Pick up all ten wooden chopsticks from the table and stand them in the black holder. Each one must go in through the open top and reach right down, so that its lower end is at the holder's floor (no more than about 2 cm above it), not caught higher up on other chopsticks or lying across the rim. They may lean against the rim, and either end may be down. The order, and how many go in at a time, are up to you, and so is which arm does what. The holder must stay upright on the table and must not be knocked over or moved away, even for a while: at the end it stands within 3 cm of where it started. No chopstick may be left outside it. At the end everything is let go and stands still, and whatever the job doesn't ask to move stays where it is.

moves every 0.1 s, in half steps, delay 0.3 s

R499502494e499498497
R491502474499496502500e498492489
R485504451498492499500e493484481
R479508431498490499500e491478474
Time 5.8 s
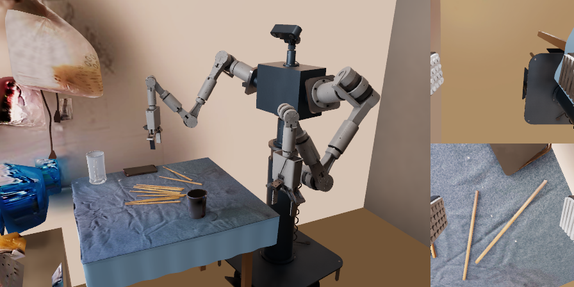C520 R425663681502600500517500599082e469632700 L556660518499600501445498583083e592638534

R477512412496486499500e492472468
R481516398496484499500e490468464
R488520386497486498500e490462462
R496524380498486499500e489458459
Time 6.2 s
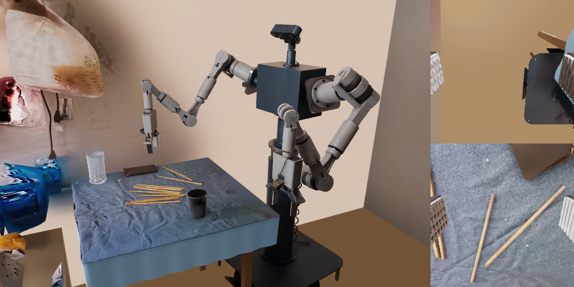C520 R421666672503600499511501599082e467630697 L556660518499600501445498583082e592638534

R506526379498486499500e492456458
R512528385499488497500e492454458
R519530392499492497500e492452458
R526530404499494497500e494454462
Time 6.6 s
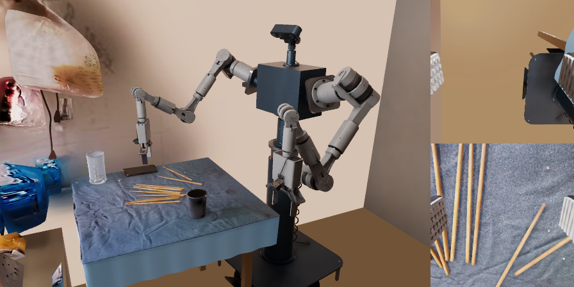C520 R419672649504600498501502600082e465623690 L556660518499600501445498583082e592638534

R527530420e496456466
R525528435503498499500e497458469
R523524448e497460472
R520518460503500499500e498468477
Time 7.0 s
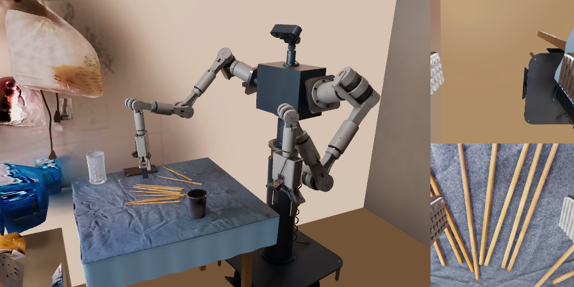C520 R422679629507600498496503600082e464614683 L556660518499600501445498583082e592638534

R513514473e501474481
R508504481500502500500e501486488
R503498488e502494494
R501496491
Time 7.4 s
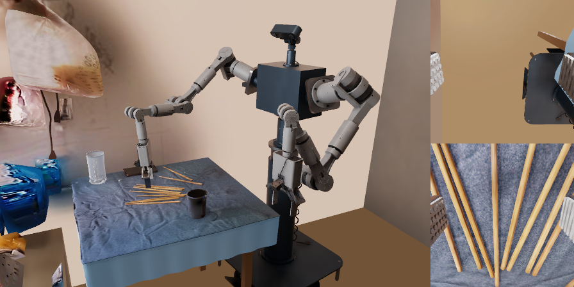C520 R426685620508600500496500600082e463608678 L556660518499600501445498583082e592638534

R500496493
R500496493
R502496494
R502494494
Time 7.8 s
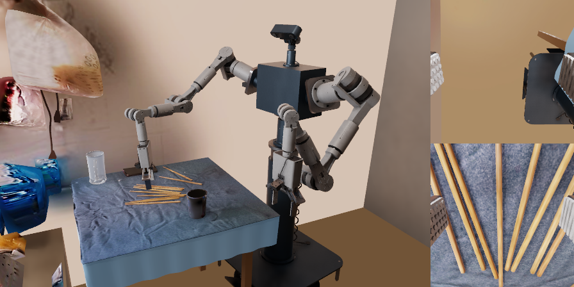C520 R427686619508600500498500600082e463606677 L556660518499600501445498583082e592638534

R501498496
hold
hold
hold
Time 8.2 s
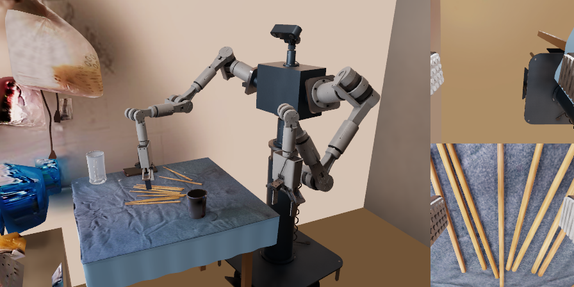C520 R427686619508600500497500600082e463606677 L556660518499600501445498583082e592638534

hold
R501508498500500500460
R500516500500500500460
R500520500500500500460
R500522500500500500465
R501520498500498500485
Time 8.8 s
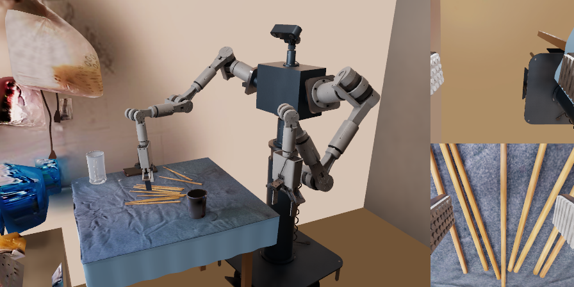C520 R427687618508600499497501600065e463606677 L556660518499600501445498583082e592638534

R500520500
R500520500
R500520500
R501518498
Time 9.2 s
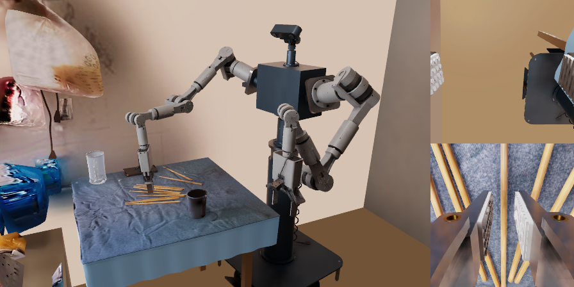C520 R427691618507600500497501600017e463606677 L556660518499600501445498583082e592638534

R501518498
R500514500
R500512500
R500508500
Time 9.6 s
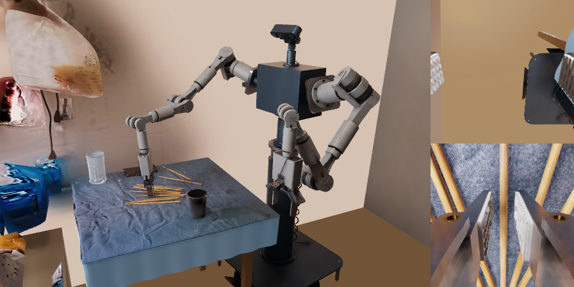C520 R427696618507600500497501600017e464605676 L556660518499600501445498583082e592638534

R500508500
R500500500
R500494500
R500496500500500500483
